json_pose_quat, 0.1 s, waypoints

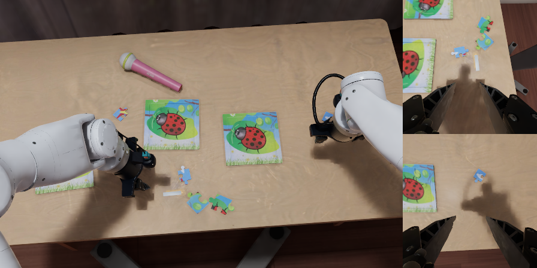R 437 -367 103, 6 -7 -100, -5 -100 7, 57. L 404 94 51, -5 -35 -93, -100 9 2, 46. Camera 90 -11 1091, 37 -4 -93, -10 -99 0
{"right": {"position": [0.437, -0.367, 0.103], "rotation": [0.033, 0.999, -0.023, 0.031], "gripper": 0.057}, "left": {"position": [0.404, 0.094, 0.051], "rotation": [0.142, 0.665, -0.724, 0.113], "gripper": 0.046}}

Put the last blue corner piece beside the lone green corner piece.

{"right": {"rotation": [0.032, 0.999, -0.018, 0.028], "gripper": 0.058}, "left": {"position": [0.394, 0.072, 0.051], "rotation": [0.162, 0.605, -0.770, 0.117], "gripper": 0.045}}
